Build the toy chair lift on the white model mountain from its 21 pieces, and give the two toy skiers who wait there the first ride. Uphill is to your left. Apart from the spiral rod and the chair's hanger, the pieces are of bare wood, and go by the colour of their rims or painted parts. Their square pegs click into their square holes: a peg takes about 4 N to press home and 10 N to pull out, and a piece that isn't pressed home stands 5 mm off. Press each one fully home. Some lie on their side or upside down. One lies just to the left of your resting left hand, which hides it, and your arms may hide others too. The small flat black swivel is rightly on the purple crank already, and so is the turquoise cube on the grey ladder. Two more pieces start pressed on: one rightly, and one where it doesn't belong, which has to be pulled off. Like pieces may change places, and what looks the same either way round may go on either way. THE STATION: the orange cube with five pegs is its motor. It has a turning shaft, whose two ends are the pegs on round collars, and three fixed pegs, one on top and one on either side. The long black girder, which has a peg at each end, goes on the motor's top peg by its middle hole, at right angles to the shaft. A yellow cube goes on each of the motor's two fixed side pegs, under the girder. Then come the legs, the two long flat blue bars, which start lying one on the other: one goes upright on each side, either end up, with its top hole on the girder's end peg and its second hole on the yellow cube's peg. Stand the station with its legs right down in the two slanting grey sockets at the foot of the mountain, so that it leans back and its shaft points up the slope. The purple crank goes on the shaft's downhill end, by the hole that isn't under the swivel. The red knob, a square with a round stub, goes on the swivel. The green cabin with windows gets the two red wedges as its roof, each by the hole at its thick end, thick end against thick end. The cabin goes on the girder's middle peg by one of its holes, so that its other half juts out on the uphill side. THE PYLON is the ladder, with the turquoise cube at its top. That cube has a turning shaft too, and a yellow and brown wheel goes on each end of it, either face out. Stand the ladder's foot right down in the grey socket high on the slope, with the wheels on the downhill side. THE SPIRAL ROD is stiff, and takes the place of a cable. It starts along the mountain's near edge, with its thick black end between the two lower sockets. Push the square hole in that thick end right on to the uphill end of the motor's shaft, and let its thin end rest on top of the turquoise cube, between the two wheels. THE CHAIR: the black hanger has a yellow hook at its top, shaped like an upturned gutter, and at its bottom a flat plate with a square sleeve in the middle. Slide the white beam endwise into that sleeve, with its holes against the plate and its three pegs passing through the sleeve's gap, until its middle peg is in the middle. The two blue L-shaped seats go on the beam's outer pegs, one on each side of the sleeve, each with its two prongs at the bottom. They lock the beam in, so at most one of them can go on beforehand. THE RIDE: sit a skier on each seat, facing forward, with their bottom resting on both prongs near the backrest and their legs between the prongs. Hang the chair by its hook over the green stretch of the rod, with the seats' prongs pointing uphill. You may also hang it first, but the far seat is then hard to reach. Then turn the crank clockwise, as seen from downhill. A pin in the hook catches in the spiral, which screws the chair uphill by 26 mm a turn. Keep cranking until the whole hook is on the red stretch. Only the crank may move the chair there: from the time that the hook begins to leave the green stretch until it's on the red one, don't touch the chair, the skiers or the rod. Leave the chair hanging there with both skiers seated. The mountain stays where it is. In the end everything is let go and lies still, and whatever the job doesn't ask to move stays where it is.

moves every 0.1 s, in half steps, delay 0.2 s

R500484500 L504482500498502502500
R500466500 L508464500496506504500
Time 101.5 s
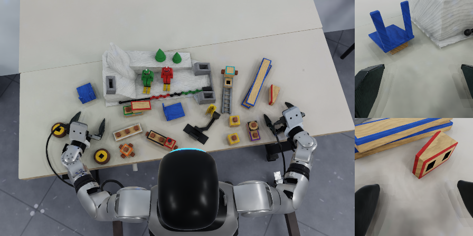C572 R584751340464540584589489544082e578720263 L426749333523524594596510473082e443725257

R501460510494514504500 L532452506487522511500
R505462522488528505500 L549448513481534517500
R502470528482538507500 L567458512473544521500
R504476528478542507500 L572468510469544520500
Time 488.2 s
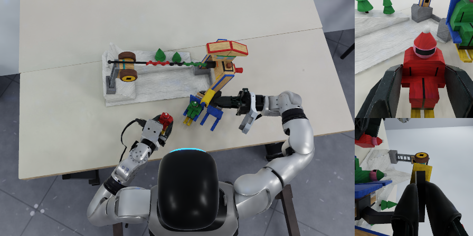C572 R524710330400500504500400505008e578694293 L491737324548532582586500450041e444726253

R401516511498510504493 L515498491504508496490
R411512511498510504493 L506504494
R427506510498506502493 L500504496
R437498509 L498504496e492492502
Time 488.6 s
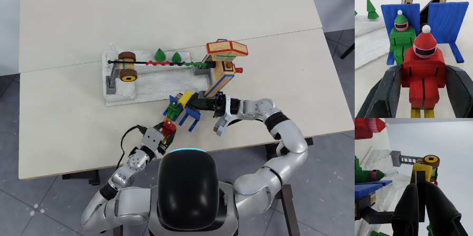C572 R507715331400500509500400505008e575699293 L493735319556528578581499442041e441723249

R462494508 L498502496e492492502
R480488505 L500504496
R492488504
R492488502
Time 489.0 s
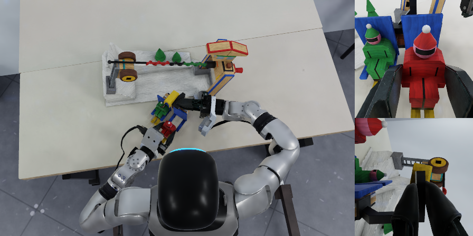C572 R499717332401501511500400506008e572702295 L493735319556528578581500441041e441722249

R492488502
R492486502
R494488500
R498492500
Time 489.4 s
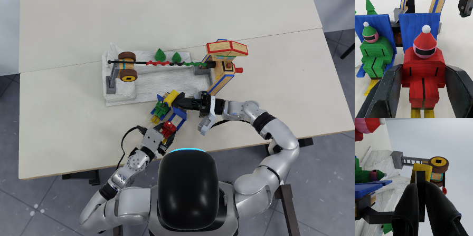C572 R498717332401501512500400506008e572702296 L493735318556529578581499442041e441723249

R498496500
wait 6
L503504510
L509508521498500498490
L512510529
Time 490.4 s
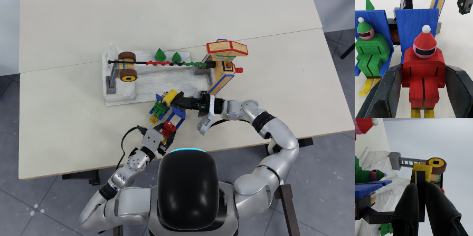C572 R498716332401500511501400506008e571702296 L493735318556529578581499442041e441723249

L513514527496500496490
L509512517
L509508515
L511502515
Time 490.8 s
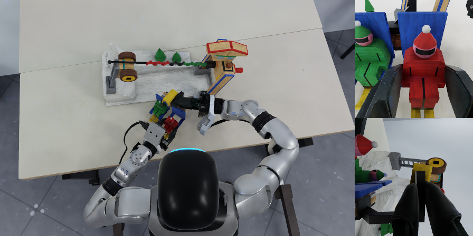C572 R498716332401500511501400506008e571702296 L495737323556528578581497442041e443725253

L513502517
L509504511
L507502510
L509500513
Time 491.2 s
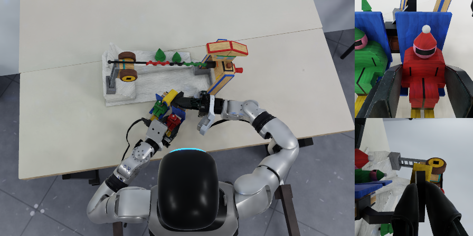C572 R498716332401499511501400506008e571702296 L497738325557528577581496442041e444727256

L511500517
L509502515
L506502508
L502500504
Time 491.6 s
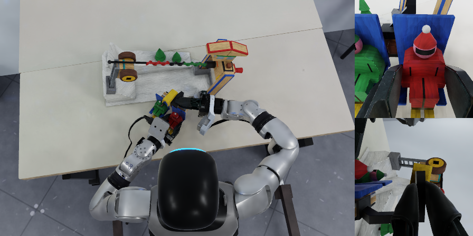C572 R498716332401500511501400506008e571702296 L499738327557528577581495442041e445727258

hold
hold
hold
hold
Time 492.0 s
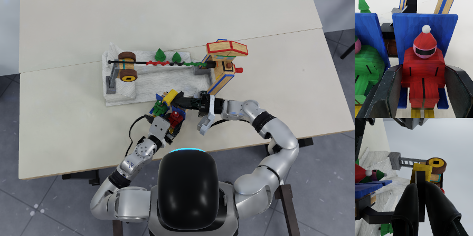C572 R498716332401500511501400505008e571702296 L499738328557529577581495442041e446728259

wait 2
L500502500
L500504500
L500506502502498500490
L502506502504500498490
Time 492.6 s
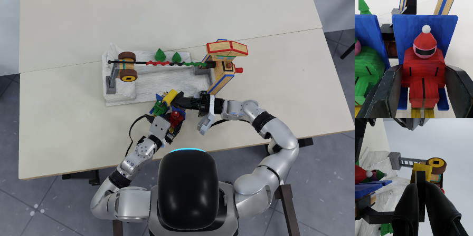C572 R498716332401500511501400505008e571702296 L499738328557529577581496442041e446728259

L500506500
L500504498
L500504498500500500514
L500504498
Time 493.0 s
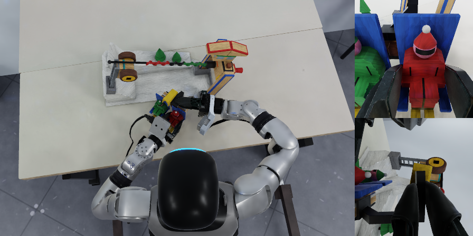C572 R498716332401500511501400505008e571702296 L499739329557526578581497442041e447728258

L500504498
L500502498498500500490
L500500498500500500489
L500500498500500500493
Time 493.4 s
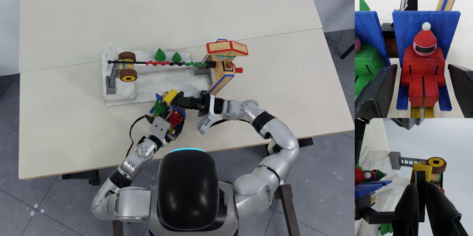C572 R498716332401500511501400505008e571702296 L499739328557527578581497442052e447728258

hold
hold
hold
L502498500500500500509
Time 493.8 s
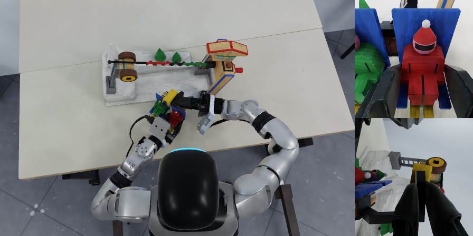C572 R498716332401500511501400505008e571702296 L499739328557527578581497442043e447728258

L500498500500500500509
L500500500500500500506
hold
hold
hold
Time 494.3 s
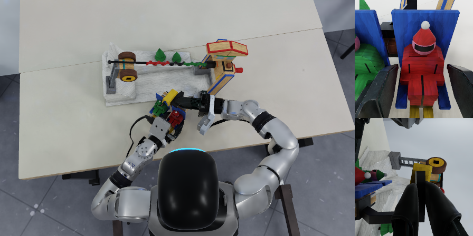C572 R498716332401500511501400505008e571702296 L499739328557527578581497442052e446728258

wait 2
L491496487
L483492475
L472482460
L468474456
L478478471
L491480489
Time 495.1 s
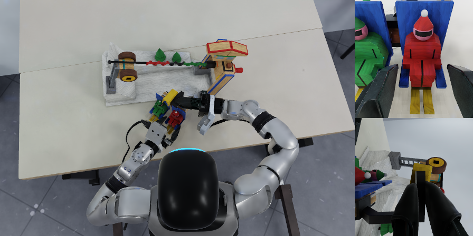C572 R498716332401500511501400505008e571702296 L495739323556529578582497442052e444726253

R512492505500514502493 L493484490
R522484507500528502493 L485488479
R529476512500538504493 L481488473
R527470511500540506493 L481484475
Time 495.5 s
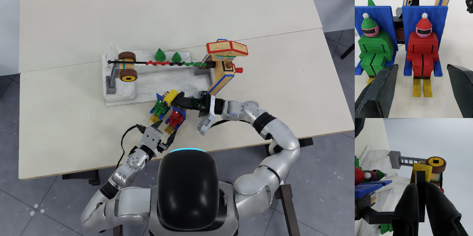C572 R500716333402500518501400505008e574702294 L492737319556528578582497442052e441722248

R529472514500540506493 L489486485
R529474514500540506493 L494490494
R529474514500540506493 L500494500
R531476512500540504493
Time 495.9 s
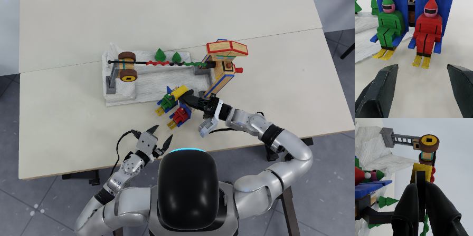C572 R504712334407498538504400505008e580701287 L490735316556527578582497442052e439719244

R531476512500540502493
R531478512500540502493 Le492490506
R531480512500540502493 Le490490505
R533482512500542502493
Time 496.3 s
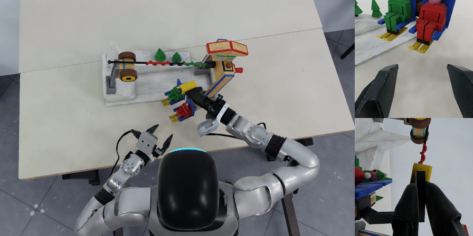C572 R510708336419496558508400504008e583701283 L490735316556526578582497442052e439719244

R535480516500542502493
R533480518500540500493
R520486533502526498493e483526509
R506494544504514498493e481522517
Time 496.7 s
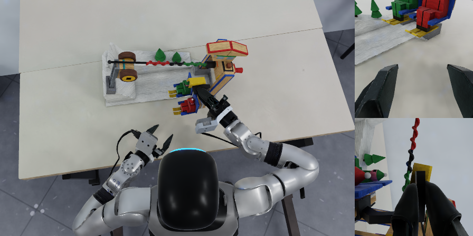C572 R515704340437497577511401505008e582703282 L490734316557526578581497442052e438718245

R500498534504504498493
R503498516504502496493
R502502502
hold
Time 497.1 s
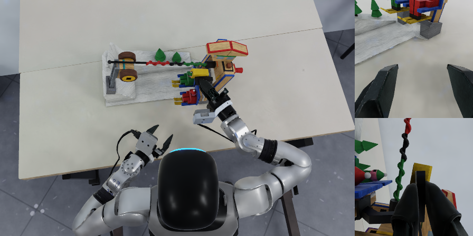C572 R516704345442496581511401503008e580706284 L490735316556526578582497442052e438718245

hold
hold
hold
R497498514
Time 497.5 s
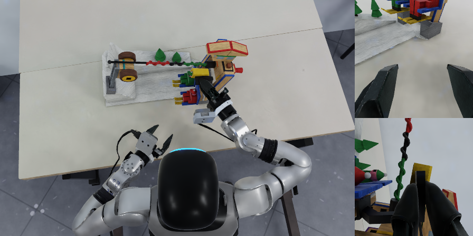C572 R516704345442496581511401504008e580706284 L490735316556527578582497442052e438718245

R494496530
R494498546
R495502550
R498504546
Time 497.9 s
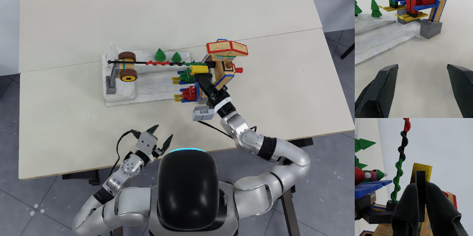C572 R515703348441495581510401502008e579706286 L490735316556527578582497442052e438718245

R498504542
R497504526
R497504514
R496512504
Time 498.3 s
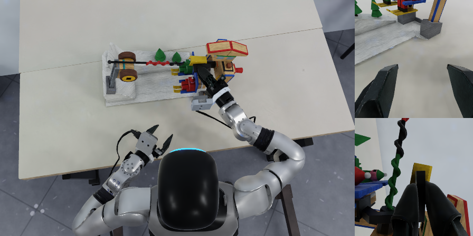C572 R515703356442495581510401502008e576706289 L490735316556527578582497442052e438718245

R492518500
R494514500
R496514500
R496516500
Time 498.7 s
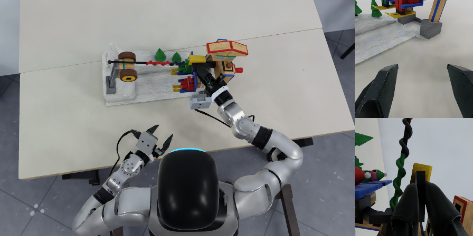C572 R514705357441496581510401503008e575706290 L490735316556527578582497442052e438718245

R494518500
R494518500
R496518500
R494518498
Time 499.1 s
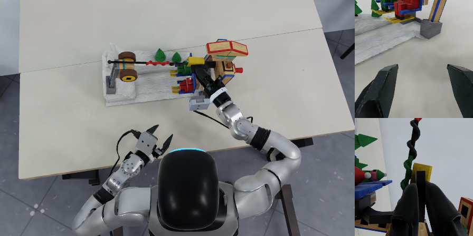C572 R513707357442496581510401503008e574708290 L490735316556527578582497442052e438718245

R496512498
R496506500
R498506500
R498506500
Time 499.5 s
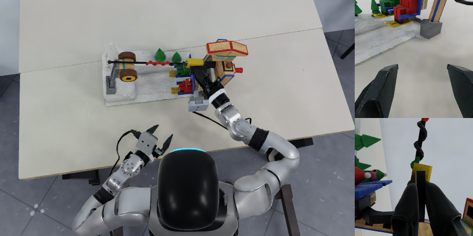C572 R513709357442496581510401502008e574709290 L490735316556527578582497442052e438718245

R498506500
R498506500
R498504498
R498504498
